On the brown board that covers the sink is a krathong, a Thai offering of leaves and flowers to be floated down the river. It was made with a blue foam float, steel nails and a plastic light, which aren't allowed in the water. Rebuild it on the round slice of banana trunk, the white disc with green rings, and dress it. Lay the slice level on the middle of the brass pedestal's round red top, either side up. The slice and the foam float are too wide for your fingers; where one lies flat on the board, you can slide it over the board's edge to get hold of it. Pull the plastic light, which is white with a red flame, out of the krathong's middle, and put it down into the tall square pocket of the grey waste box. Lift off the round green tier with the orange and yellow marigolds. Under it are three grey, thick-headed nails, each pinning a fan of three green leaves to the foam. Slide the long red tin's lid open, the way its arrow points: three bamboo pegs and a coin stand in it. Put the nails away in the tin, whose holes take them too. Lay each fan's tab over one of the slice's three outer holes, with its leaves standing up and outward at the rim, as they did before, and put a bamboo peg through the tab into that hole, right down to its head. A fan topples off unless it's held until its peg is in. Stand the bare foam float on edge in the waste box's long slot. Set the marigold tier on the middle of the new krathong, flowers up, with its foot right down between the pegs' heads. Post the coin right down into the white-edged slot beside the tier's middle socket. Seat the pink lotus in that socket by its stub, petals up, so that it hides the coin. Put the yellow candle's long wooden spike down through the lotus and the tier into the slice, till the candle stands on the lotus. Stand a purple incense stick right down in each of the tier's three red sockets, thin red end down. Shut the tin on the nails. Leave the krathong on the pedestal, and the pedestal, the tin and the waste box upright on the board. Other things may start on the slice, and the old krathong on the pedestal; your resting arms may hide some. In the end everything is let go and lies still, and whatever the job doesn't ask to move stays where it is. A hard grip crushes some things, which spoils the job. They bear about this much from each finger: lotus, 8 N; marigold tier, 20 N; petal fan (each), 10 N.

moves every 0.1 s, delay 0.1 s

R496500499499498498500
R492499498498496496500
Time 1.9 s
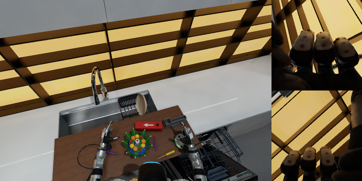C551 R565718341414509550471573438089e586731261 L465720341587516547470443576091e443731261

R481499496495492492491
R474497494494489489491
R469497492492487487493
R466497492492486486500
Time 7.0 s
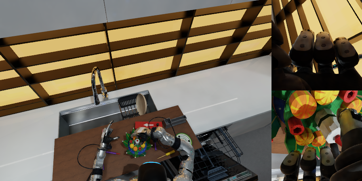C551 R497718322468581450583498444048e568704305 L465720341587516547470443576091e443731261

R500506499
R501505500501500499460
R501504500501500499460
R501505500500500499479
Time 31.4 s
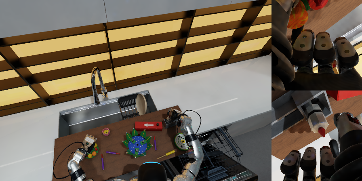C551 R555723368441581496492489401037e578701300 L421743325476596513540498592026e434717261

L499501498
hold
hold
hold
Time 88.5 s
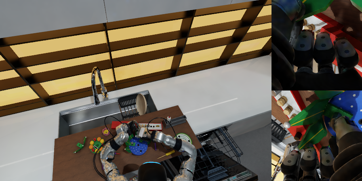C551 R505724330500600499592499460025e571703304 L502726344568565466505543590003e455711301

R500502503
R501501502
hold
hold
hold
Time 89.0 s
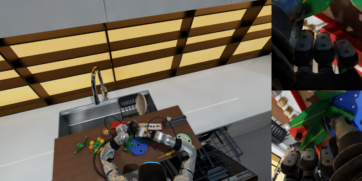C551 R506724330500600499591499460025e571704304 L502726344568565466505543590003e455711301

hold
R500504501
R501507501
R500513500500499500500
R500516500
R500515500
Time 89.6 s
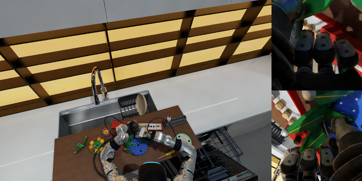C551 R506727330500600498591499460025e571705304 L502726344568565466505543590003e455711301

R499512500
R499506499
R499503499
R499501499500499500473
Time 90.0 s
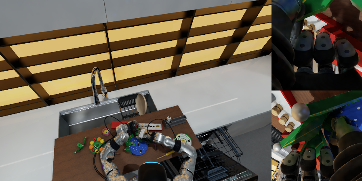C551 R506731331500600498591499459025e571707303 L502726344568565466505543590003e455711301

R499500499500499500473
R500500499500500500490
R500500499500500500490
R500500499500500500490
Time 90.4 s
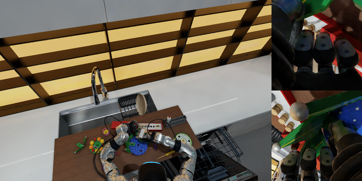C551 R506731331500600499591499460013e571707303 L502726344568565466505543590003e455711301

R500498499
R500496499
R500490499
R500485499
R500481500
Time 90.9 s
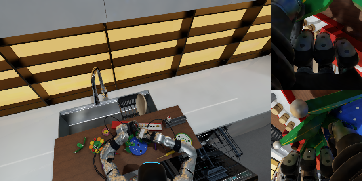C551 R506730331501600499592499460013e571707303 L502726344568565466505543590003e455711301

R499481500
R499484500
R500487501
R500492501
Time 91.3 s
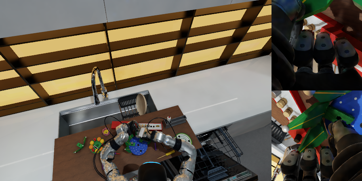C551 R506725330501600499592498460013e571704304 L502726344568565466504543590003e455711301

R500494501
R500496501
R500496501
R500496501
R500496502
R500496501
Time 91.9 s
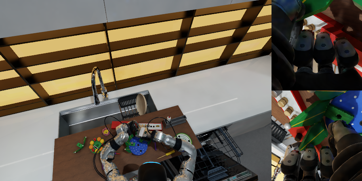C551 R506724330501600499592499460013e570703304 L502726344568565466505543590003e455711301

R500498501
hold
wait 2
R500492500
R500484500
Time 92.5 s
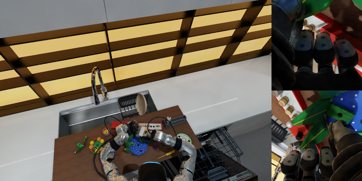C551 R506723331500600499592499460013e570703304 L502726344568565466505543590003e455711301

R500473500
R501465500
R501468500
R503468503499502500490
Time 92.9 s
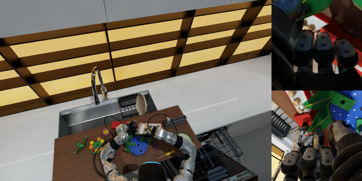C551 R505712331500600500592500460013e569697305 L502726344568565466505543590003e455711301

R505467507499505500490
R504477506499504501490
R509488513499509501490
R513494520499514501490
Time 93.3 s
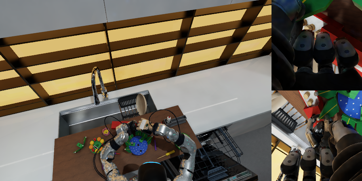C551 R507702333500600501590501456013e567691305 L502726344568565466505543590003e455711301

R518495529501520502490
R520499533502522502490
R522501535502523501490
R522503535502523501490
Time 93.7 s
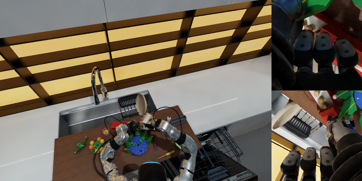C551 R512700341496600501579504438013e568690305 L502726344568565466505543590003e455711301

R522503535502524501490 L501498500
R522502535503524501490 L501496501
R521507532502522500490 L502490502
R518513529502519500490 L503486503
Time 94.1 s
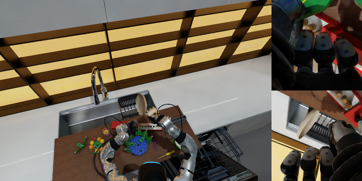C551 R520700353495600504559506419013e568690305 L502725344568565466505543590003e456710301

R512526521502513499490 L503478503
R509537514501509499490 L502473503
R505533507501505498490 L502478502
R500531503502502498490 L499480499
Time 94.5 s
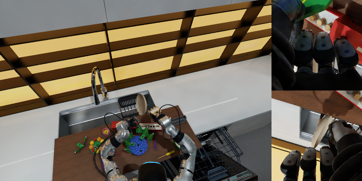C551 R524709360494600505545507411013e568695305 L503716345568565467505541591003e457704303

R499535501 L496478497498499500500
R499541500 L494474496
R498541500 L487481492498496500500
R498541501 L479487488499494500500
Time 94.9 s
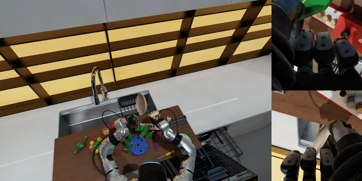C551 R525723360495600505543506410013e569702305 L501708345569565467503542591003e456697303

R498534501 L479492487499495500500
R498524500 L477495484500496500500
R499518500 L472498482499494500500
R499515500 L472499482500494500500
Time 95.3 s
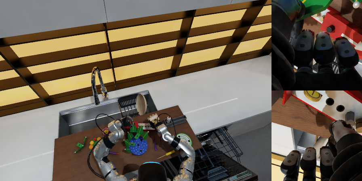C551 R525734360495600505543507410013e569708304 L492705340570566473495543590003e450695299

R499510500 L473499481500494499500
R499505500 L471499481500494499500
R500503500 L473498483501494499500
R500503500 L473497483501494500500
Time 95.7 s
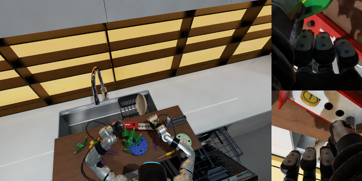C551 R524736360495600506544507410013e569709303 L480705334572566479486543589003e441695290

R499503500 L470497482501493500500e483496468
R499503499 L471497483501494500500e485495468
R500502499 L473497482501495499500
L472497482501495499500
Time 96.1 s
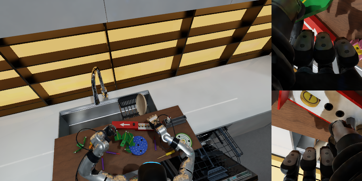C551 R524737360496600506544507410013e569709303 L468706328573567486477543587003e435694279

L472494484503494499500
L472490485504494499500
L469489485505494500500
L468488487505493501500
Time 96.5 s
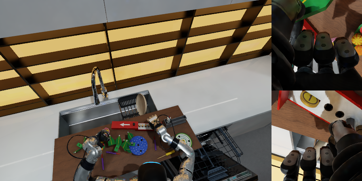C551 R524737360496600506544508411013e569709303 L458708321574566490471546584003e432696269

L467487486506492501500
L465490485505491501500e498506478
L465493485504491502500e499504478
L466491485504493501500
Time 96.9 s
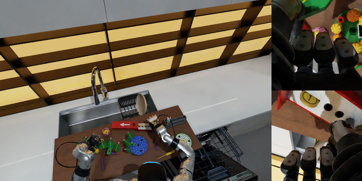C551 R524737360496600507544508411013e569710303 L446707316574567498462545581003e431699262

L465491484504493501500
L466496484502492501500
L466498483501491502500
L464499482501491501500
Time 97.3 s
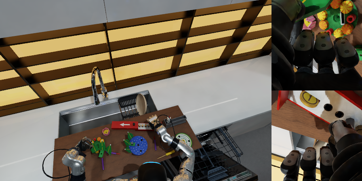C551 R524737360496600506544508411013e569710303 L435705310574567507455542579003e431701256

L466498483501492501500
L466498483501492501500
L465499482500492501500
L467500482500492501500
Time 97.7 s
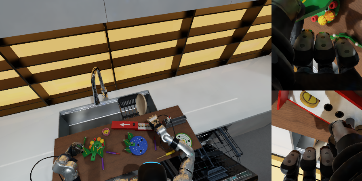C551 R524737360496600506544507411013e569710303 L423704305572568515447540575003e432701252

L468507483499493501500
L469515483499493501500
L477528487499495501500e503505484
L487537492498497501500e505509481
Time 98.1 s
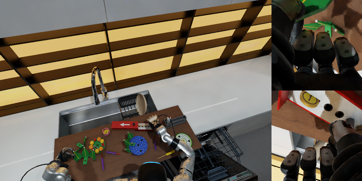C551 R524737360496600506544507411013e569709303 L412707299570568522440539569003e432702250

L497531498
L501531502
L502536501
L503537500
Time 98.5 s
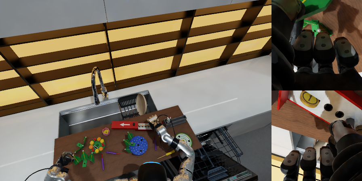C551 R524737360496600506544507411013e569709303 L409719298569568524438539568003e433706245

L503533500
L502528499
L502524499e503505494
L501519499
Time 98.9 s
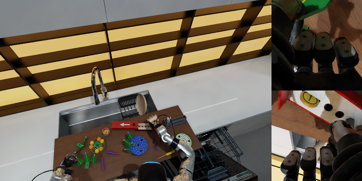C551 R524737360496600506544507411013e569709303 L409730298569568524438539568003e435712243

L502515499
L501512498
L501510497
L501509498
